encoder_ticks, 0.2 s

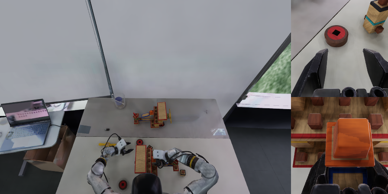R joints -104 -78 107 -23 69 13 36, 240 -57 125, 3 63 -77, 100 -4 1, 31. L joints -73 56 -108 34 -88 -24 -42, 367 102 62, 40 -80 -45, -89 -46 2, 45. Camera -67 -1 1086, 65 -1 -76, -3 -100 -2
868,1157,3262,1789,2833,2198,2459,31,1219,2680,815,2437,1044,1771,1575,45

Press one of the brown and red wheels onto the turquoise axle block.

838,1127,3243,1779,2907,2248,2429,0,1237,2640,831,2518,1047,1735,1469,46
